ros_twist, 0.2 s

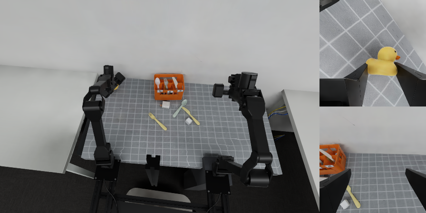R 351 -296 332, 76 0 -65, 2 -100 1, 86. L 507 366 46, 48 8 -87, 71 -62 33, 38. Camera -154 29 1009, 48 1 -88, 7 -100 2

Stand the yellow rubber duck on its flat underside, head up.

right_twist: {linear: {x: 0.000, y: 0.000, z: 0.000}, angular: {x: 0.00, y: 0.00, z: 0.00}}
right_gripper: {position: 0.086}
left_twist: {linear: {x: -0.008, y: -0.010, z: 0.002}, angular: {x: 0.47, y: -0.39, z: -0.33}}
left_gripper: {position: 0.034}
